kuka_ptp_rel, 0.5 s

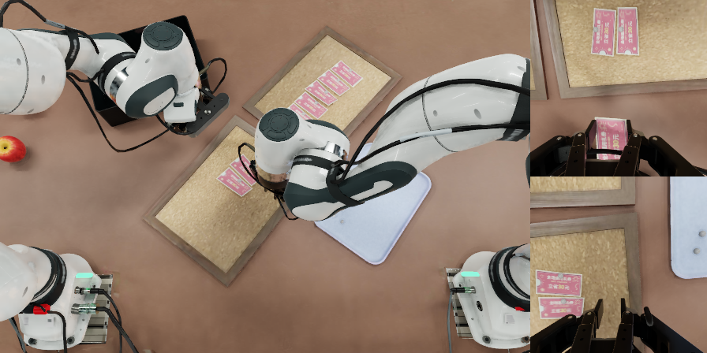R joints 46 25 20 -122 -12 147 117, 217 6 70, -3 3 -100, -67 -75 0, 29. L joints -32 8 -8 -137 6 145 87, 389 208 117, 2 2 -100, -74 67 0, 46. Camera -91 12 1038, 34 1 -94, 0 -100 -1

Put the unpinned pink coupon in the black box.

R: PTP_REL {A1 3.62, A2 10.80, A3 -1.97, A4 17.76, A5 -0.39, A6 -7.00, A7 -0.63}
R: GRIP(28.7)
L: PTP_REL {A1 7.19, A2 8.84, A3 4.91, A4 13.97, A5 -0.33, A6 -4.76, A7 12.67}
L: GRIP(5.8)
